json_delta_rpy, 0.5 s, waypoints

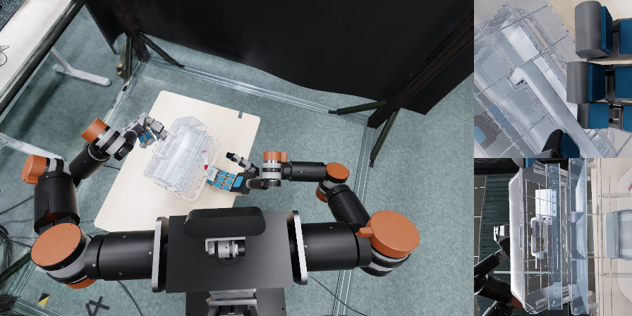R 373 30 144, 46 76 46, 31 -62 72, 140, tips -101 -35 149, -164 -201 126, -134 -217 126, -104 -235 124. L 465 277 236, -40 -57 -72, 39 60 -70, 0, tips -99 76 128, -87 95 122, -48 86 86, -23 101 75. Camera -9 -26 1222, 35 -1 -94, -4 -100 -1

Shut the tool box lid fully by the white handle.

{"right": {"position": {"x": 0.0, "y": -0.1, "z": -0.1}, "rotation": {"roll": 0.0, "pitch": -0.1, "yaw": 0.0}, "grip": 1.00, "thumb": {"thumb_x": 0.8, "thumb_y": -0.1, "thumb_z": 0.0}, "index": {"index_x": 0.2, "index_y": 0.3, "index_z": 0.2}, "middle": {"middle_x": 0.0, "middle_y": -0.1, "middle_z": 0.0}, "ring": {"ring_x": 0.6, "ring_y": 0.9, "ring_z": 0.6}}, "left": {"position": {"x": -10.4, "y": -22.2, "z": 0.9}, "rotation": {"roll": 8.4, "pitch": -4.2, "yaw": -0.7}, "thumb": {"thumb_x": -0.3, "thumb_y": -0.4, "thumb_z": 0.4}, "index": {"index_x": 0.1, "index_y": -0.2, "index_z": -0.2}, "ring": {"ring_x": 0.1, "ring_y": -0.3, "ring_z": -0.8}}}
